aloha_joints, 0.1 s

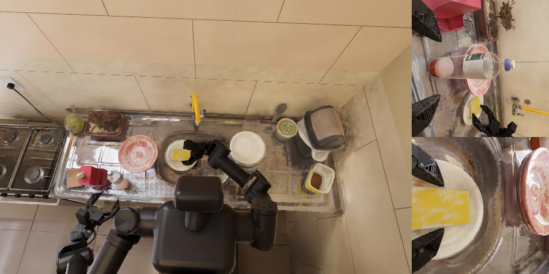R joints -33 -12 57 -81 3 33 46, 412 133 -32, 4 68 -74, 100 -3 2, 80. L joints 83 22 39 -110 43 -28 -40, 139 458 118, 87 -27 -42, -29 -96 1, 94. Camera -27 -31 1337, 38 2 -92, 5 -100 0
[1.440, 0.383, 0.676, -1.913, 0.743, -0.482, -0.691, 1.00, -0.577, -0.208, 0.991, -1.414, 0.050, 0.581, 0.804, 0.84]

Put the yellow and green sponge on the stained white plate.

[1.440, 0.383, 0.676, -1.913, 0.743, -0.482, -0.691, 1.00, -0.578, -0.210, 0.992, -1.418, 0.050, 0.585, 0.804, 1.00]
